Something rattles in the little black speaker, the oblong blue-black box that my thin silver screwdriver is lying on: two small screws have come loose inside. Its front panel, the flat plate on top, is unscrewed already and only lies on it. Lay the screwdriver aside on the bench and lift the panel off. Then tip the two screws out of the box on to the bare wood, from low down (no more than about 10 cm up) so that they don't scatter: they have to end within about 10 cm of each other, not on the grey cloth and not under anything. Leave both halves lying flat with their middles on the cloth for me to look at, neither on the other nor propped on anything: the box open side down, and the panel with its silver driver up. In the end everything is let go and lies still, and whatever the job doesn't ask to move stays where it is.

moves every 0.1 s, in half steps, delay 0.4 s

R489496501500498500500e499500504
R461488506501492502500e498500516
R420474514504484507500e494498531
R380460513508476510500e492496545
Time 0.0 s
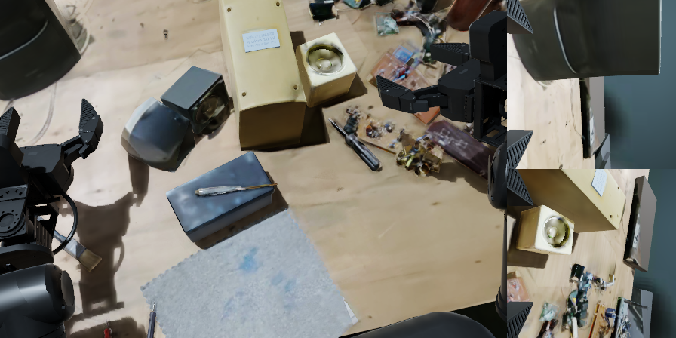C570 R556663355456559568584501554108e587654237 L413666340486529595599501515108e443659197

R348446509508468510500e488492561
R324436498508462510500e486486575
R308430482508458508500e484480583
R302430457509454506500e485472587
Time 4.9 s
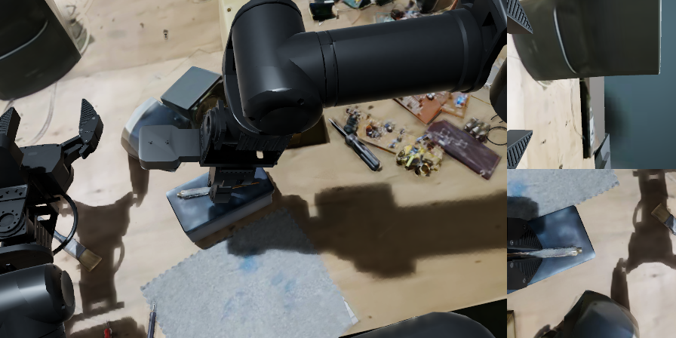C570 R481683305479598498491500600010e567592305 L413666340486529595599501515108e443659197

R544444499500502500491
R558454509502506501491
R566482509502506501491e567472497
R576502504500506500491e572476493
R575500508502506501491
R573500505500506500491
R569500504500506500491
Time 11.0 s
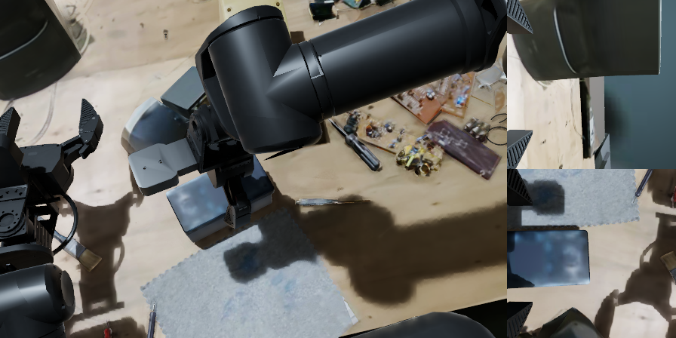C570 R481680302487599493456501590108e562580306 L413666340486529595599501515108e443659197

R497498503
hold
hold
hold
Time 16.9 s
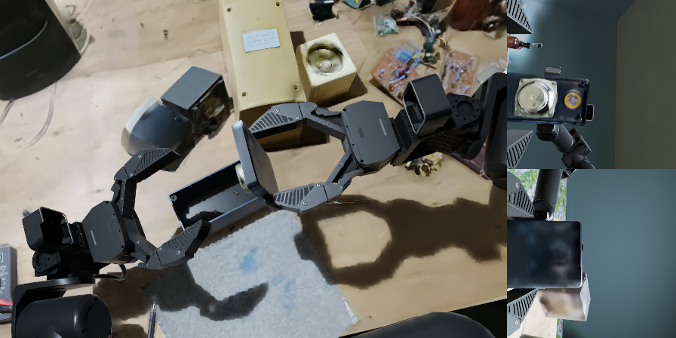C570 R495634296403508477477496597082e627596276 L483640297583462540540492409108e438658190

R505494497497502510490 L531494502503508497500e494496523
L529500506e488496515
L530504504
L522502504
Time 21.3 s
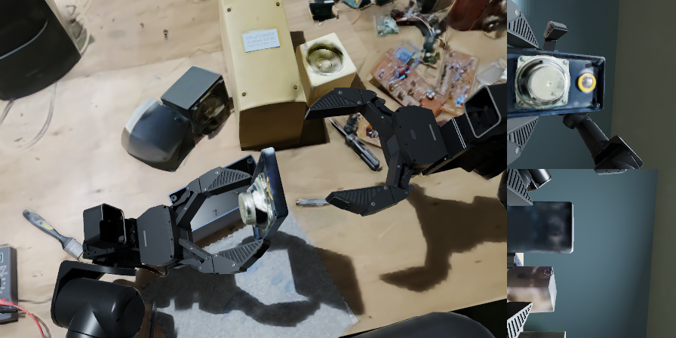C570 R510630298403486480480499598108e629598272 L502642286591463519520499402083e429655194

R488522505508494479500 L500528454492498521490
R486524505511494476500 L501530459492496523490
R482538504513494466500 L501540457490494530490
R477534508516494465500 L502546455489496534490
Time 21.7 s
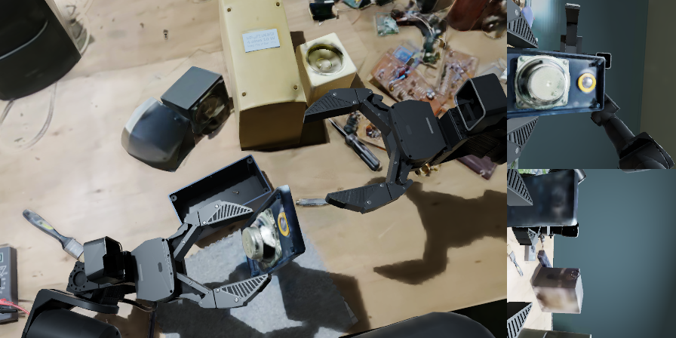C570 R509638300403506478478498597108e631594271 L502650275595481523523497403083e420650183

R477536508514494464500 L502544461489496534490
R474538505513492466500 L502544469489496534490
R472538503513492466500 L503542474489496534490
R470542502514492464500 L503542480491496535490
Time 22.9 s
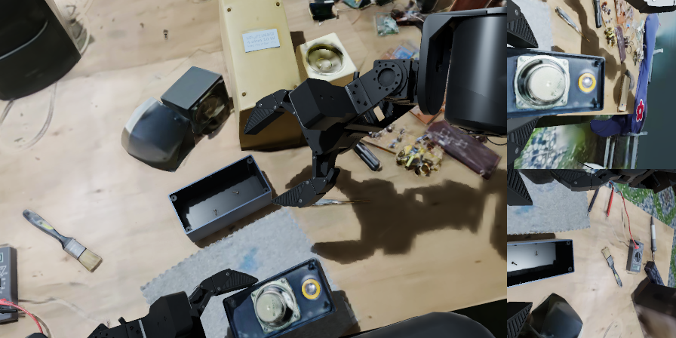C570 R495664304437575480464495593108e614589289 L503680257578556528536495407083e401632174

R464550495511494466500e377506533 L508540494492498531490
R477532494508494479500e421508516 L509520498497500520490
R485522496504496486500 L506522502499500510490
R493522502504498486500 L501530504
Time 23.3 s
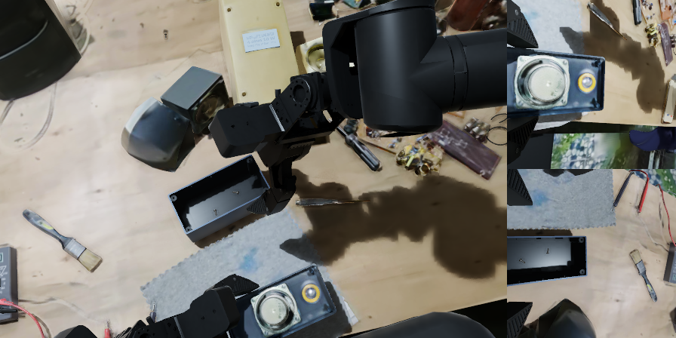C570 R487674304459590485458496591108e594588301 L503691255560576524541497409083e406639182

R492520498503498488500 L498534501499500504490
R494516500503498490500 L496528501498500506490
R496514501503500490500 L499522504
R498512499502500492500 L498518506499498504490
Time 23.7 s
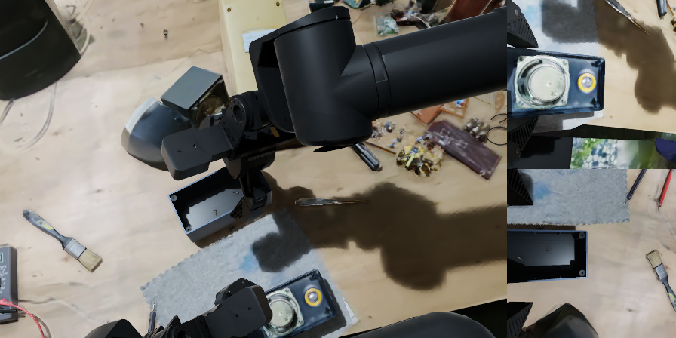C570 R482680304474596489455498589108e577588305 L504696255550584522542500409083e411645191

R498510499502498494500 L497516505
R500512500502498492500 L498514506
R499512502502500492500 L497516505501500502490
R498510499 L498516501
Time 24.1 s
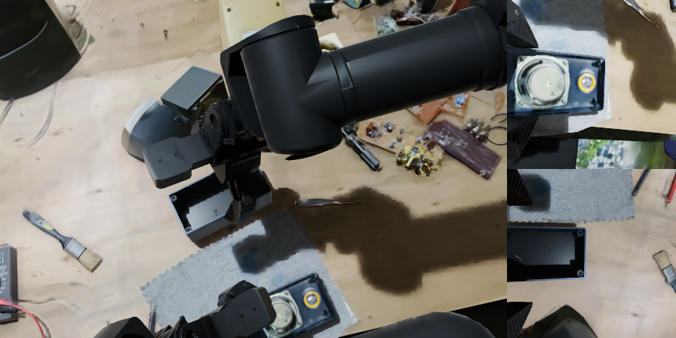C570 R480683303480597490454499589108e569589306 L504702254547586521541500409083e412646192

R502508501 L498508501
R506506500 L495504503
R507506498 L495504503
R507506498 L495504503
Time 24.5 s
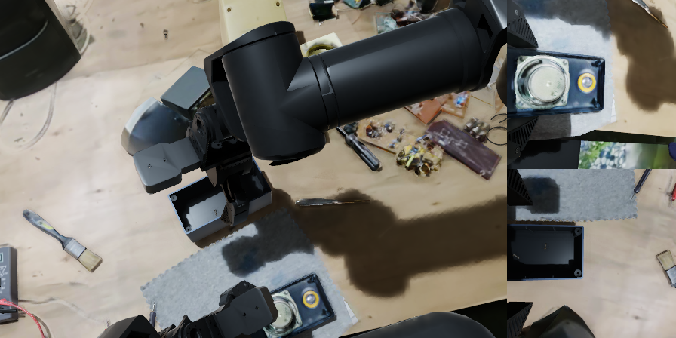C570 R479684304483598492454500589108e565589306 L505704254546586521542500409083e413646192

R507506498 L495504503
R507506498 L495504503
R507506498 L495504503
R504504499 L495504503
L496504501
L496504501
L496504501
L496504501
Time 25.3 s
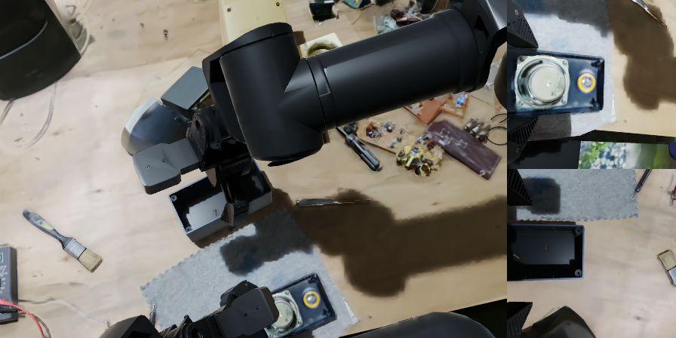C570 R479684303484598492454500589108e564589306 L505705255546586521541500409083e413646192

L496504501
L496502501499498502525
L494502500499498502525
R500520500501500498500 L492484498502500494522
R501536498 L495464497506500487512
R502538494 L495462497506500487500
R499522496 L499478498504500493500
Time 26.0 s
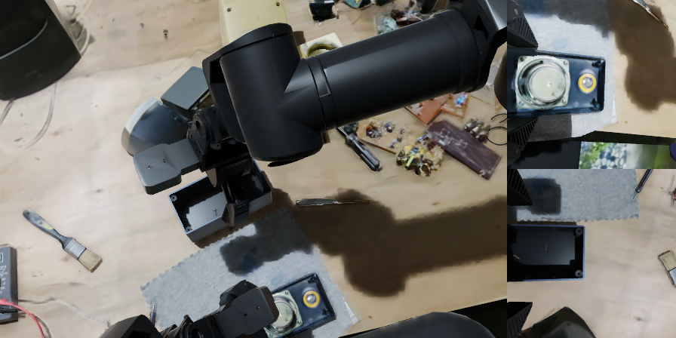C570 R479685303484598491454500589108e564589306 L504705255546586521542500409090e412646191

R498516499502498501492 L499482498503500495500
R496516499502498501492 L501478496504500493500
R499518498500500500493 L499478498504500493500
R497516497 L499480498502500494500
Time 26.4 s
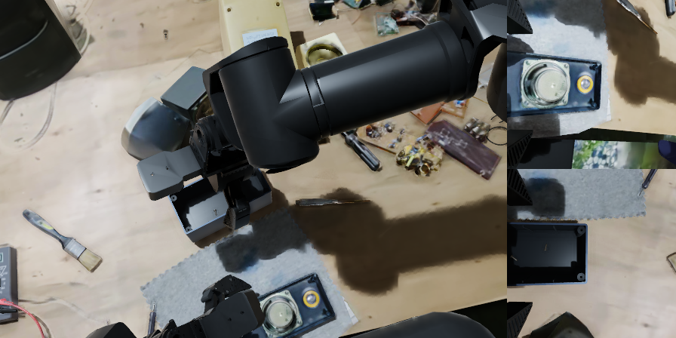C570 R480690303485599492454501589108e563592305 L502700254551583524542500409108e409643187

R496516499 L499480498502500494500
R497516497 L501480498503502495500
R498514499 L501482496503502495500
R498508499 L503486497
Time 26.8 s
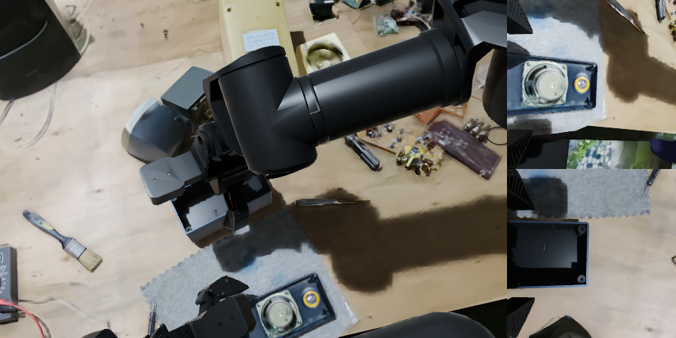C570 R480694303485599492453500589100e563593305 L502697254554580525542500409108e407640183

R496504499499498502460 L502492499
R496500499499498502460 L504494499
R500500500500500500460 L505494497
R500500500500500500460 L505494497
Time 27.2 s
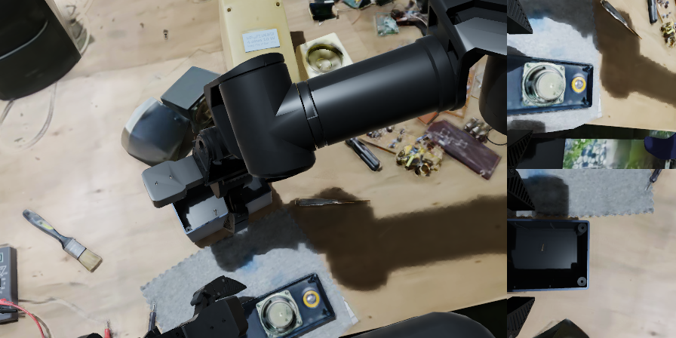C570 R480697303485599492454500589100e563595305 L501695254556578526542501409108e405639181

R498500499500500500460 L505494497
R498500499500500500460 L503496497
L502496499
hold
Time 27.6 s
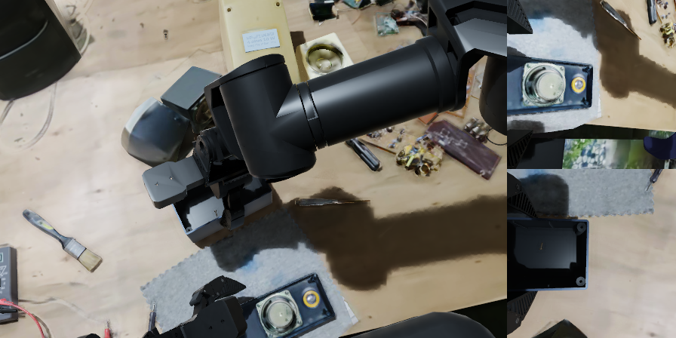C570 R480697303485599492453500588080e563595305 L501694254556578527542501409108e405638181

L502496501
L502496499
L502498499
hold
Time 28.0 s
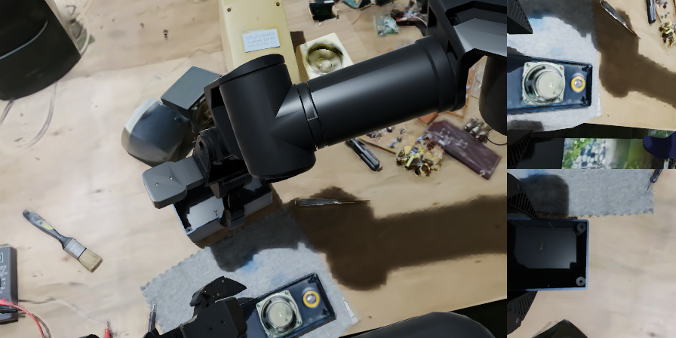C570 R480697303485599492453500588080e563595305 L501694254557578526542500409108e404637180

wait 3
R502468501499500504490 L492484506503500490500
R504440499498502508490 L480470511507502481500
R501420504497502510490 L467472516507500481500
R511432505494502521490 L462468517508500477500
R522446504489504532490 L459460520510502472500
R536458505486506536490 L453462522510502472500
R535460501486506536490 L453462522511502474500
R535460499486506536490 L456462523511502474500
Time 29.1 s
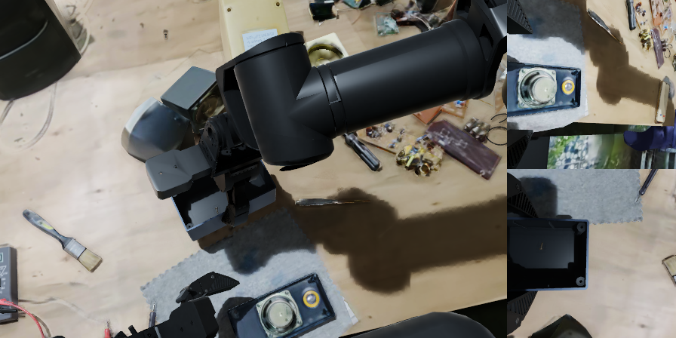C570 R481687302480597489453500588080e571591305 L499687255568568529540499408108e399630175

R533460499486506536490 L460462525510502472500
R532462498487506534490 L466462528510502470500
R530462498487506534490 L471460532510502470500
R524460496486506536490 L478458537512500470500
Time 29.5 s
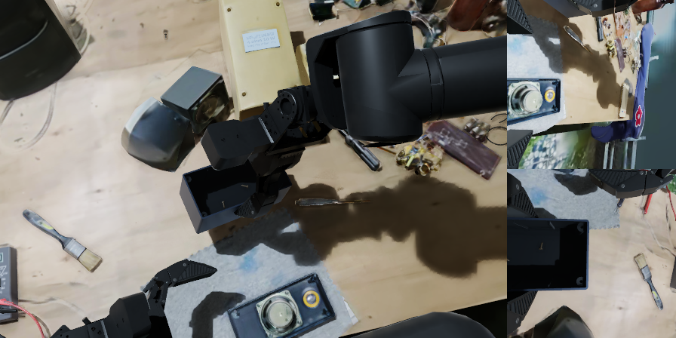C570 R487678302456588482457497590080e595591300 L491677259582548532537498407108e395621172

R524462496484506535490 L481456540512500472500
R521464497484506535490 L489456541510502470500
R518464496486506536490 L494456546512502470500
R514464493485506533490 L501458550512502470500
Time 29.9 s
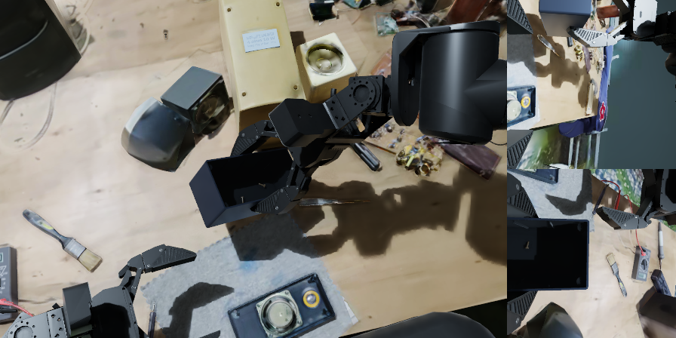C570 R492669301434571475461495592080e613593290 L486668264591526532534497406108e398625171

R513464491485506533490 L505454551512502470500
R508464492486506536490 L510454555512502470500
R509466490484506535490 L514456556513504468500
R507466489485506533490 L516456556513504468500
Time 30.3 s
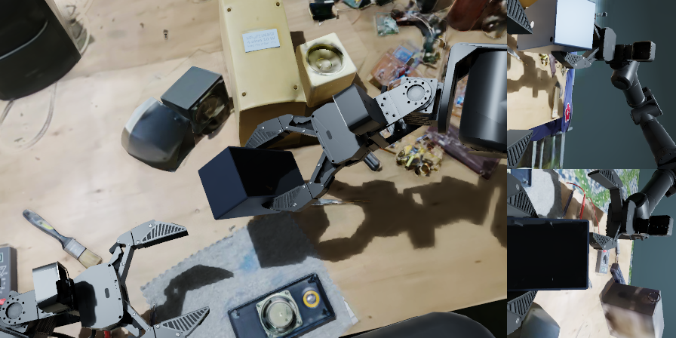C570 R495661300418549472465495594080e621596282 L484658272595503531532497405108e405637176

R503464488485504533490 L515456558512502470500
R501464488484504535490 L515454558512502470500
R503466488484506535490 L518456557512504470500
R503482490490504520490 L525472538507502483500
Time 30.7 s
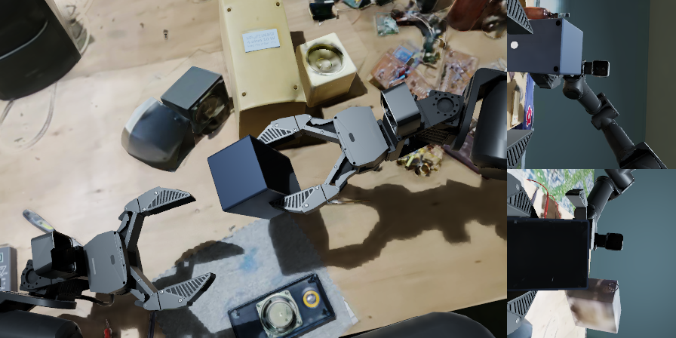C570 R497653299407523471470497595080e623600279 L486649283593478528528498404108e416648186

R501498496 L528488520
R499494502 L525496509
R499494502 L523494506
R498494501 L519494505
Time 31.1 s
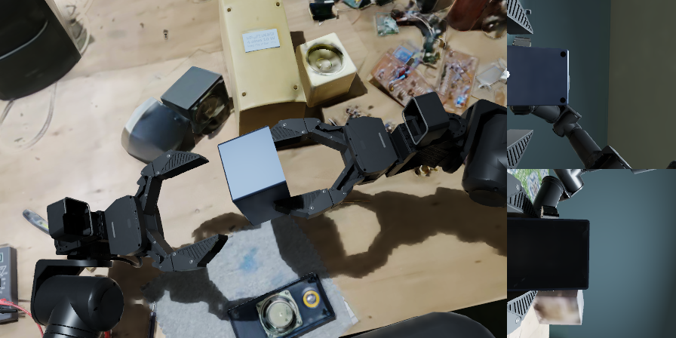C570 R498646296404498474474500596080e622605278 L490640293587457524526500404108e428655198

R498494501 L515494504
R499494502 L515494504
R499494502 L515496504
R499494502 L516496502
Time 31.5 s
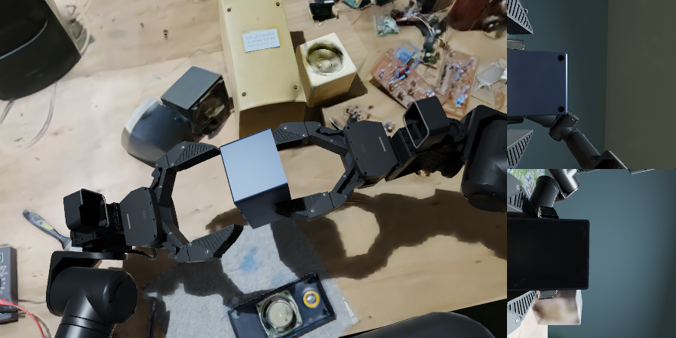C570 R498646296404497474474500596080e621606278 L495640295587457524527500404108e431656201

R499494502 L510496503
R499494502 L504496501
R499492502 L502496501
R499494502
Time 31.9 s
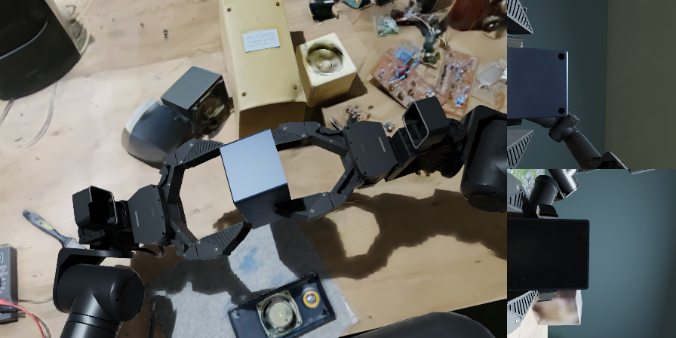C570 R498646296404497474474500596080e621606278 L497639296587457524526500404108e432656202

R499496502
R499496502
R499496502
R499496502
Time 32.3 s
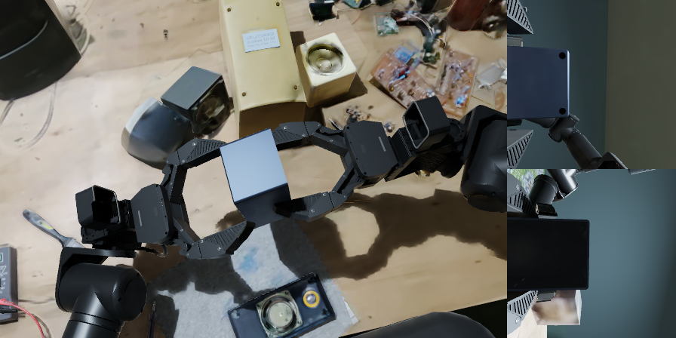C570 R498645296404497474474500596080e621606278 L498639296587457524526500404108e432656202

R499496502
R499496502
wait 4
L500500500501500498460
L500500500501500498460
L500502500500500500460
L498502501500500500460
L498502499500500500460
L498502499500500500460
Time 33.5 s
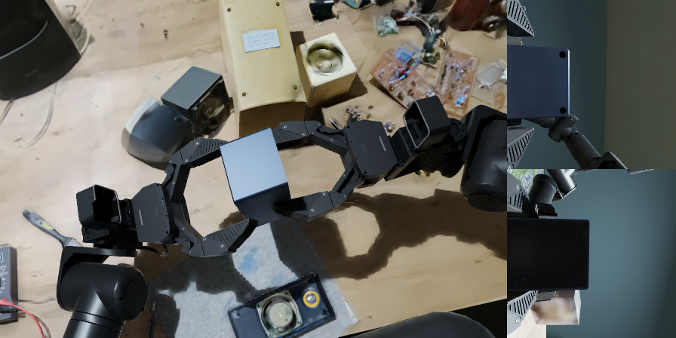C570 R498645296404497474474500597080e621606278 L498639296587456524526500404097e433656202

L498502499500500500460
hold
hold
hold
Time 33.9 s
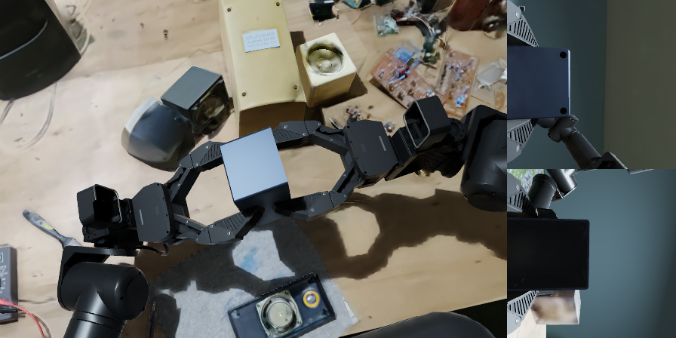C570 R498645296404497474474500597080e621606278 L498639296587456524526500404081e433656202

hold
R500500500500498500529
R502500501500498500529
R519502507501500498526 L470508496497498503490
R537506510501502498514 L442514491
R546508514 L428518489498498506490
R531512506 L456512494
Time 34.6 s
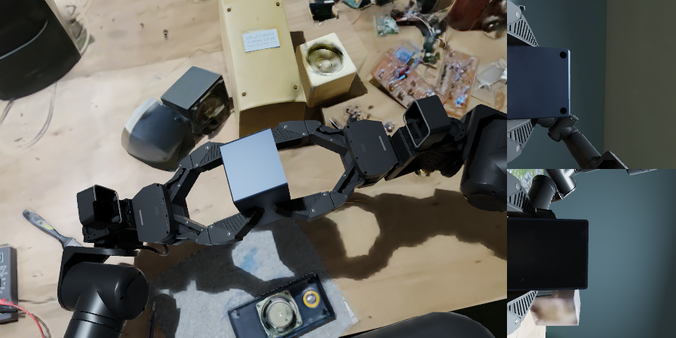C570 R498645296404496473473500596087e622606278 L498639296587456523526500403081e432656202

R528516503501502490500 L455516498496496507490
R533518501502502486500 L447526496495496511490
R540518505502504484500 L433532496496496514490
R527514501501502490500 L457520499498498508490
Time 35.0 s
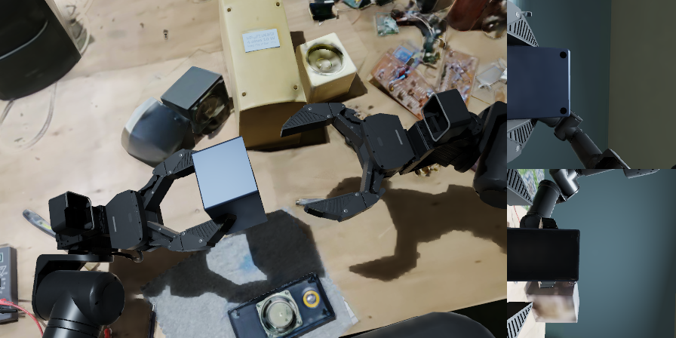C570 R504644298404496474474499597108e624604276 L488642295588459525527500404081e427655200

R521514499501502490500 L456520501498496508490
R519518497502504486500 L445524498497496512490
R525518500504506485500 L430530500496494514490
R517512498503502488500 L454520500498496508490
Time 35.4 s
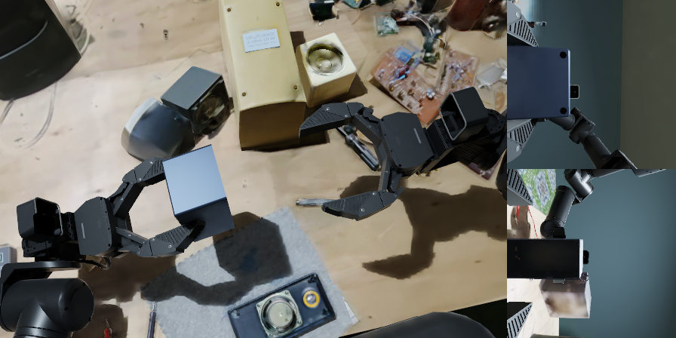C570 R510647299403504476476500597108e628600273 L478647294590467527529499404081e421652198

R519514499501502488500 L460526502496496514490
R523518498502504484500 L454538502495496519490
R525518500502506484500 L449536503495496519490
R527516499505506483500 L484542506494496521490
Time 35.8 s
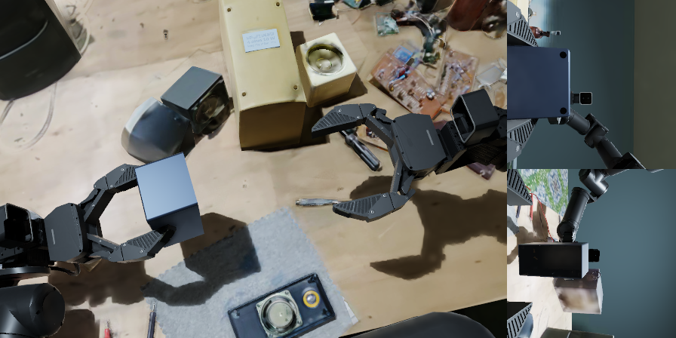C570 R514649299403513479479500598108e631596269 L467653293592474530531499405081e417649196

R533522499506506477500 L510550511491498527490
R523514500504504485500 L525544509491500527490
R508502502 L527530509494502523490
L525516507493502519490
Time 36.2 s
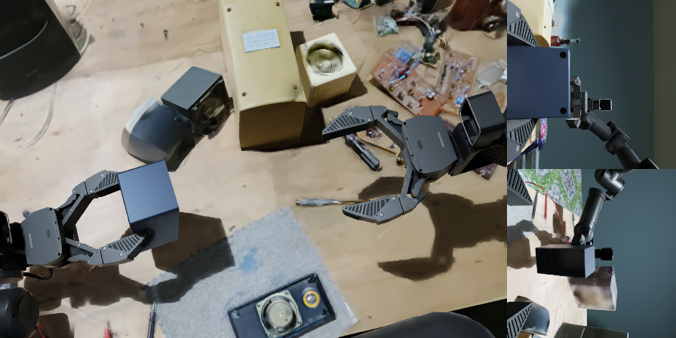C570 R518652299404523482482500598108e634592265 L459660293593488534534500406081e412646196

R502504499 L523506508493500517490
R502506499 L521502506495502517490
R502506499 L524502504496502515490
R502506499 L521502506496500515490e492494498
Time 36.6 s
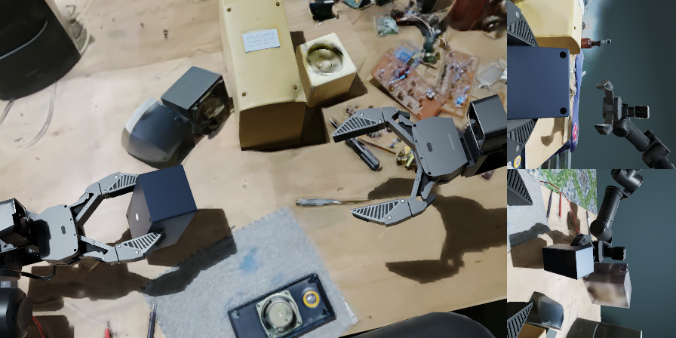C570 R521653299406531485484499599108e637588262 L463670295594507534534500406081e409644196

R502506499 L521502506496502515490
R502506499 L523502508495500517490
R502506499 L525504509494500521490
R502504499 L529502506493502525490
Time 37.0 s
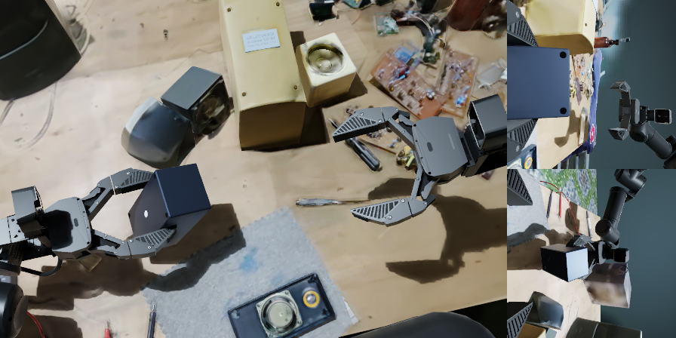C570 R521653299406531485484499599108e637588262 L466672297592521534534499406081e406641195

L533502509493502527490
L534496511493502527490
L531492508493502525490
L525488507495502519490
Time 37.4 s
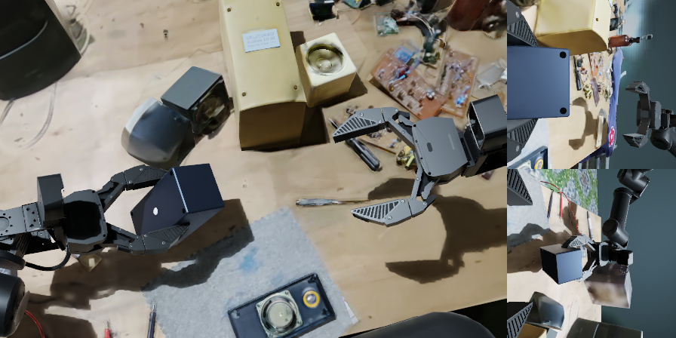C570 R522654299406531485484499599108e637588262 L470674298588536532535499406081e403639196

L519488505496502515490
L517488507496502514490
L517486507499502512490
L517486505499502512490
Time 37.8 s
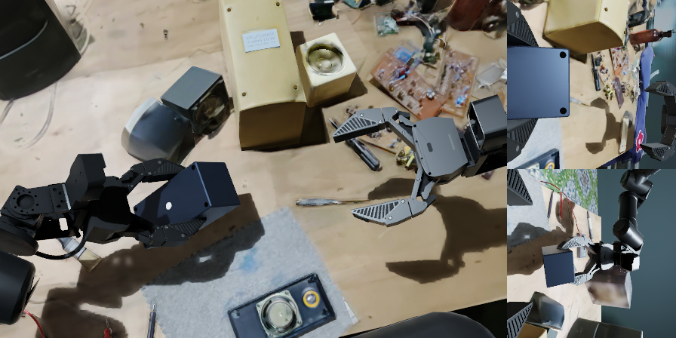C570 R522654299406531485484499599108e637588262 L476675300579554529535499406080e401636201

L517488505496500514490
L513488506497500510490
L509490505
L504496501
